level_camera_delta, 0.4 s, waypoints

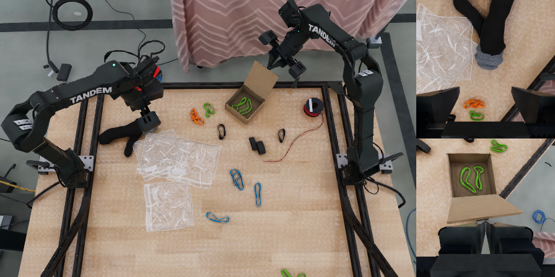R 212 912 644, -44 89 -14, -64 -20 74, 0. L -205 900 469, 12 99 11, -46 -4 89, 79. Camera 1043, 0 92 38, 100 0 0

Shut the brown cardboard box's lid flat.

R468488465506503495501 L500500500500500500501
